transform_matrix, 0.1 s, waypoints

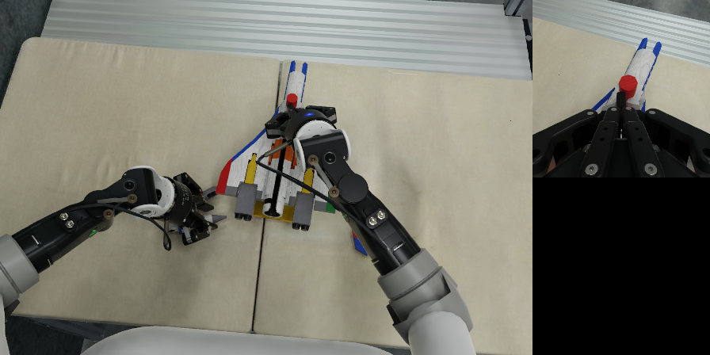R 580 -36 158, 70 24 -67, 33 -94 0, 0. L 406 109 26, 12 -41 -90, 96 28 0, 37. Camera 98 -28 962, 39 3 -92, 8 -100 0
right matrix: 0.630 0.330 0.703 0.580 0.223 -0.944 0.243 -0.036 0.744 0.004 -0.668 0.158; gripper: 0.000
left matrix: -0.256 0.959 0.123 0.406 0.867 0.284 -0.409 0.109 -0.427 0.002 -0.904 0.026; gripper: 0.037

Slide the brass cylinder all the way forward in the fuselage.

right matrix: 0.630 0.329 0.704 0.584 0.221 -0.944 0.244 -0.035 0.745 0.002 -0.667 0.159
left matrix: -0.255 0.960 0.116 0.404 0.866 0.280 -0.415 0.105 -0.430 -0.005 -0.903 0.020; gripper: 0.038
